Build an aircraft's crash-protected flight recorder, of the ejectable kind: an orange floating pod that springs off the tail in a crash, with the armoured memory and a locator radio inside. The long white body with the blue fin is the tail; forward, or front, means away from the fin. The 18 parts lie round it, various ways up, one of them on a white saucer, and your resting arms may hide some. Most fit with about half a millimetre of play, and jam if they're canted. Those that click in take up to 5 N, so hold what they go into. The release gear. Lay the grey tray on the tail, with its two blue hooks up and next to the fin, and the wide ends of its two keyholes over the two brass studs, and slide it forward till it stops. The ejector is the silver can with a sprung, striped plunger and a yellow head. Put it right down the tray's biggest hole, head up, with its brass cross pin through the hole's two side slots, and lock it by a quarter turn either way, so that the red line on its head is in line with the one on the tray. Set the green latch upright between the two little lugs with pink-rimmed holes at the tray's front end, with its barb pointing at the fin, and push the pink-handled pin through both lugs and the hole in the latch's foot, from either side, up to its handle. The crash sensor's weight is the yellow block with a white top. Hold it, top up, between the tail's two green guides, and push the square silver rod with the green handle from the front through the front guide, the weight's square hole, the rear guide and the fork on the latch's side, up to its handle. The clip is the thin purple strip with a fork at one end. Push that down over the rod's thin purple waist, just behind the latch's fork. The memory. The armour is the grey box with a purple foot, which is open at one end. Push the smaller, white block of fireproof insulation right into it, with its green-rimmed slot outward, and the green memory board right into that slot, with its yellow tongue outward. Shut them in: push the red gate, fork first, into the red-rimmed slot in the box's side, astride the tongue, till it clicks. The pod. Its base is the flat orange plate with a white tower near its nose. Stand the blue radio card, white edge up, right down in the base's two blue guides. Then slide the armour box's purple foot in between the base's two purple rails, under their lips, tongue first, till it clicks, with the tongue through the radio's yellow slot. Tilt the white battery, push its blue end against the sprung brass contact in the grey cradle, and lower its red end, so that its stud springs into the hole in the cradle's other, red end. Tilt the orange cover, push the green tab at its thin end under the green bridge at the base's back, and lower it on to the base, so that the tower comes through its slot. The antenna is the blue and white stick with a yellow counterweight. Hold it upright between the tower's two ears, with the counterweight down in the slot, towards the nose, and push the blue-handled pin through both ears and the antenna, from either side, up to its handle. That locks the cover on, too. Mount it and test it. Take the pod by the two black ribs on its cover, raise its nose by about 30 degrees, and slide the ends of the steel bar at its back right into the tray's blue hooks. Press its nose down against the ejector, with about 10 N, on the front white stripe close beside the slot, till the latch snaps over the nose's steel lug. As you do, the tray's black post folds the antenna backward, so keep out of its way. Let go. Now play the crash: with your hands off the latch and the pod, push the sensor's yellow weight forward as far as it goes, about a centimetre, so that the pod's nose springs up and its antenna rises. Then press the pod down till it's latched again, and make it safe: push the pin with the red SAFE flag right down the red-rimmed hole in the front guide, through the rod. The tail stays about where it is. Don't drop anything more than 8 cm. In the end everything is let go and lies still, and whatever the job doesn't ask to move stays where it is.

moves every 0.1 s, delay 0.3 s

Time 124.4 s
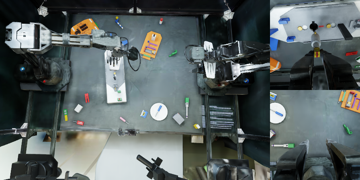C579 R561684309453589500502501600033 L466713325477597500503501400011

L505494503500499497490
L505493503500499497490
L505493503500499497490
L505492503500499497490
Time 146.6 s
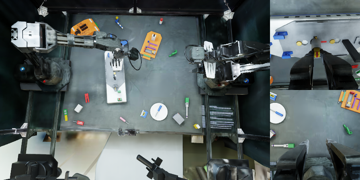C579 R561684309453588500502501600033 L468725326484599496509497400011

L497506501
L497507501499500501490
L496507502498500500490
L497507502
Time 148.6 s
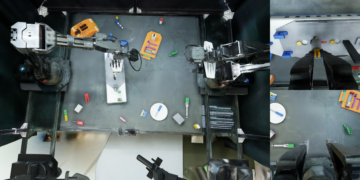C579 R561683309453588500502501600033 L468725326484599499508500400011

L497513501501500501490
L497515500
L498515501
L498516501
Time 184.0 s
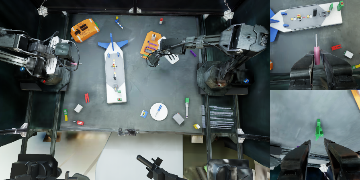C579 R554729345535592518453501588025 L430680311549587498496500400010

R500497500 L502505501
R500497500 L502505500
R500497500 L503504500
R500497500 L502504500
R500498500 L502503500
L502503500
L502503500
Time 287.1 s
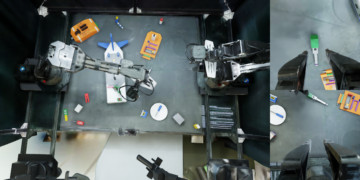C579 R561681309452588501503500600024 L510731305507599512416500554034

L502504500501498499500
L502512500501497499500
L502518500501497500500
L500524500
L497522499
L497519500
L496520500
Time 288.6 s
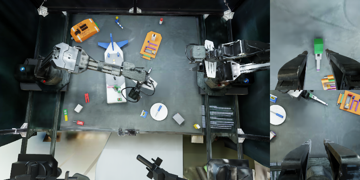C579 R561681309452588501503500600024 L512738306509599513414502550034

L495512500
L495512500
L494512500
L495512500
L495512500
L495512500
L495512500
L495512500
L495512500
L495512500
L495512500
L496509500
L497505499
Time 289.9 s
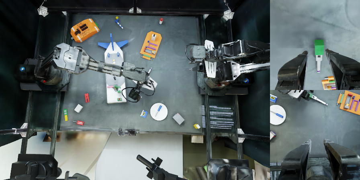C579 R561681309452588501503500600024 L512739306509599513414502550034

L498502499
L499502500
hold
hold
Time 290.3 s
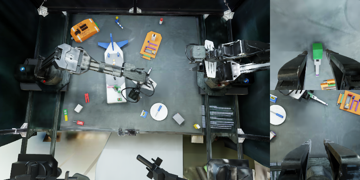C579 R561681309452588501503500600024 L511741306507599513413500550034

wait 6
L500500499499500500466
L500500499499500500466
L500500499500500500480
L500500500500500500483
L500500500500500500483
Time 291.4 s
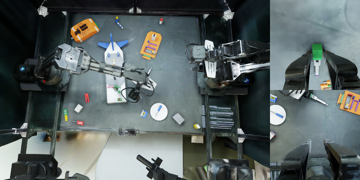C579 R561681309452588501503500600024 L511741306507599513413500550019

L500500500500500500483
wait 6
R502504494497501499500 L500497500
R504509488494502497500 L500494500
R510521472487504492500 L497480500500499499490
R515532460482506488500 L495466500499497498490
R519539451480506483504 L482451500497487494490
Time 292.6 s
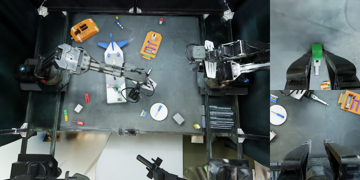C579 R561681308452588500503502600024 L511741306507599513413500550018

R520541447481506481500 L472442500496479490490
R522542447483508479507 L461442500494472488490
R523541447485508478505 L454445500492469487490
R524542448489510476506 L450451500491467487490
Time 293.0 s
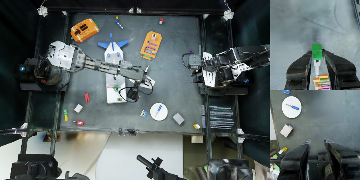C579 R565690293464592483513523597026 L506733306507599512408502540018

R524542449491512475500 L450454500491467488490
R524542449495514474500 L450457500490467489490
R523542450498516474500 L450460500490468489490
R524542451501517474500 L450463500489468489490
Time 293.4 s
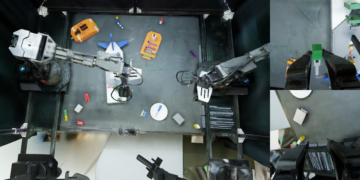C579 R571704274486594469532534588034 L490715308517598508402517498018

R522540452503518475500 L450466500488468490490
R519535454505518478500 L451469500487468490490
R516531456507517481500 L450472501487468491490
R512521469505512487500 L451474501487469492490
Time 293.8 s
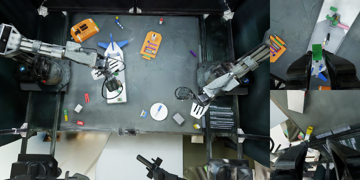C579 R579719255510594468559521578035 L472701309527596505415526454018

R507511481503507493500 L451477501486469493490
R502503492501503497500 L452479501485469493490
R501500498 L452481503484470493490
R501498501 L456485503485472494490
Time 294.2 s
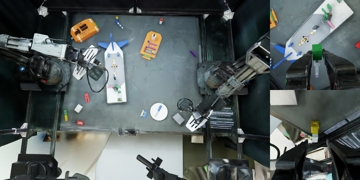C579 R584729242524593471575501567035 L454690310537593502446523419018

R501498501 L460489503486474495490
R501498501 L474496503491482498490
R501498501 L486500502495490500490
R501498501 L495503501498496501490
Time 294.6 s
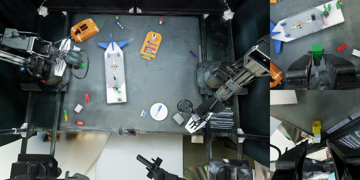C579 R584730240525593472576500565035 L439682310545589499479510403018

R501497501 L500503500
R500498501 L502504500
R500498501 L503504500
R500498501 L503504500
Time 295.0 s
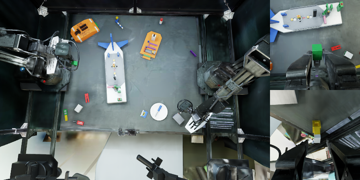C579 R584730240525593472576499565035 L431680311549587498496500400018

R500498501 L503504500
R500498501 L503504500
R501498501 L503504500
R500498500 L503504500
L503504500
L503503500
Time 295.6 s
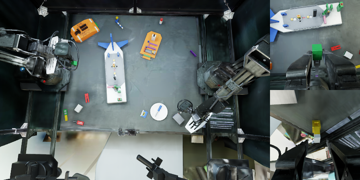C579 R584730240525592472576499565035 L430680311549587498496500400018

L503502500
L502500500
hold
hold
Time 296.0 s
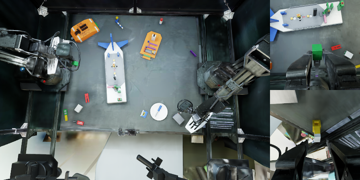C579 R584730240525592471576500565035 L431681311548588498496500400018

hold
hold
hold
hold
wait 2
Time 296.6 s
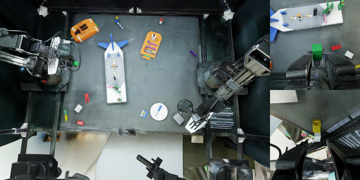C579 R584729240525592471576500565035 L431681311547588498496500400018

R500504500
R501507500
R502514498500501500500
R503519498
R504520498
R505518498
R504515498
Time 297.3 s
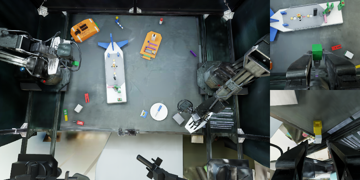C579 R584731240524592470577500564035 L431681311548588498496500400018

R504513499501500500500
R504513500
R504513500
R504510501
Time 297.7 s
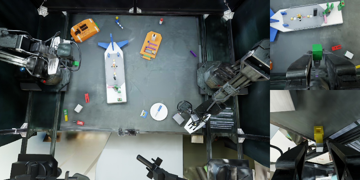C579 R585736239524592470578501563035 L431681311548588498496500400018

R504509501
R504509501
R504507501
R503505501
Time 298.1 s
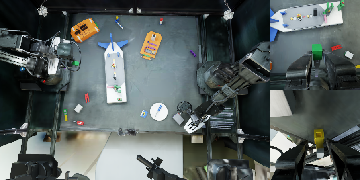C579 R585739238523592469578501562035 L431681311548588498496500400018

R503505501
R503505502
R503504501
R503504502
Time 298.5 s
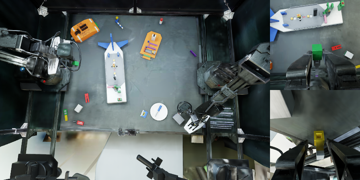C579 R585740238523592469578501562035 L431681311548588498496500400018

R503504502
R503504502
R503504502
R502504501
R502503501
R502502501
R501501501
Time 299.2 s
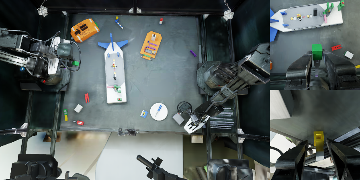C579 R586740238524592470578501563035 L431681311548588498496500400018

hold
R501501501
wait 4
R500501500500500500465
R500500500500500500465
R501500500500500500479
R500500500500500500484
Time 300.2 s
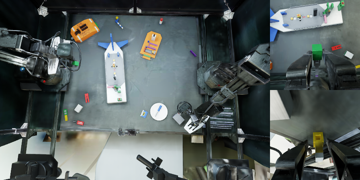C579 R586741238524592470578500563028 L431681311548588498496500400018

R500500500500500500484
R500500500500500500484
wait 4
L506502495501504501490
L511504489502508502490
R500497500 L527508473504517504490
R500493500 L539512460506525505490
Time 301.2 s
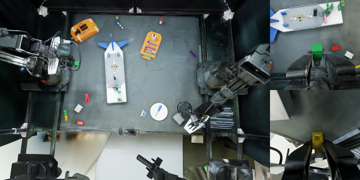C579 R586741238524592470577500563018 L431681311548588498496500400018

R494482501500502499490 L548518452508529507490
R486470501499505500490 L552521450509529508490
R462464504497511501490 L553523450510527508490
R442463508496517501490 L552524450510526508490
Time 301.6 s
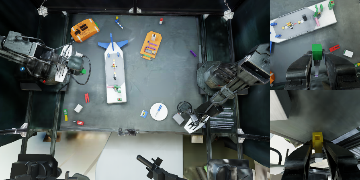C579 R587740239525592471577499564018 L441684301541591494474505404018

R428466513496521501490 L550524451511526508490
R424469517497521501490 L549525452511526508490
R423472519498519502490 L545526452512527509490
R423474521498518501490 L542527451512528510490
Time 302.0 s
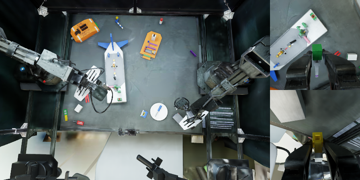C579 R575731242523592468585498553018 L459694283528596494442512420018

R423477524498517501490 L534529450512529512490
R423477526499516501490 L528528450512530512490
R423478528500514502490 L517529453512530513490
R424478529500512502490 L507528455512529513490
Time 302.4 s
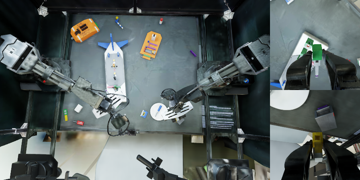C579 R550723249515591461594498533018 L475707266513599503416513447018

R423479530500510502490 L500523467508522509490
R423480531500510502490 L496517478505516506490
R424480532500508503490 L497505490502508502490
R425481532501507503490 L501497498500503499490
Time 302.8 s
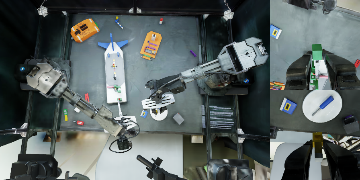C579 R526717259510591460598498518018 L480721249499599517402502483018

R429482531501505503490 L502490500
R433483530502504504490 L502488500
R441486527502503504490 L501487500
R447487525502502504490 L501487500
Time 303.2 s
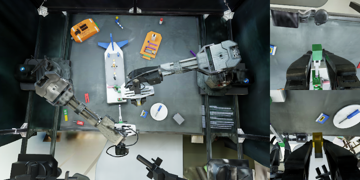C579 R501714270507591460599497510018 L479728245496598521400498493018

R462494519501501504490 L501488501
R473498514501501504490 L501488501
R484496508500501504490 L501488501
R490492505500501504490 L500488501
